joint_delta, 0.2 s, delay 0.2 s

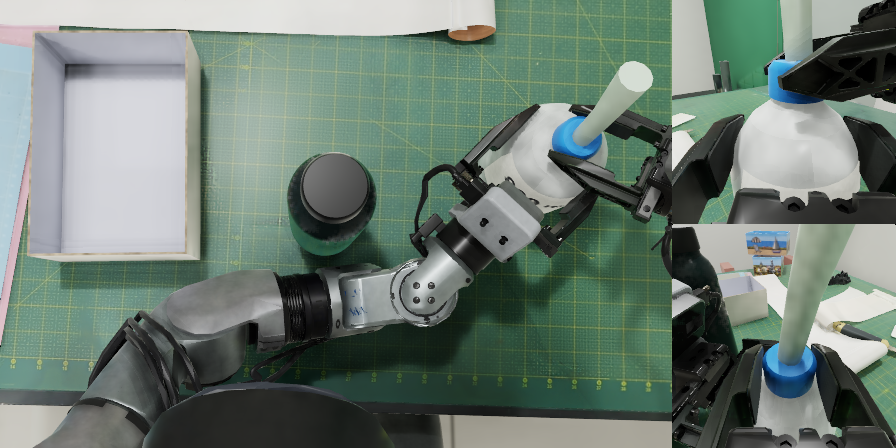R joints -21 -68 2 19 60 -4 77, 290 -214 181, 43 89 -18, 90 -44 -2, 35. L joints -62 -8 -80 33 -40 -21 38, 288 -219 144, 72 -68 14, -69 -73 0, 75. Camera 149 2 784, 10 -4 -99, 3 -100 5

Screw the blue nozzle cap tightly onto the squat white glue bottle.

R748474381249553517178465 L500501500498499500500487
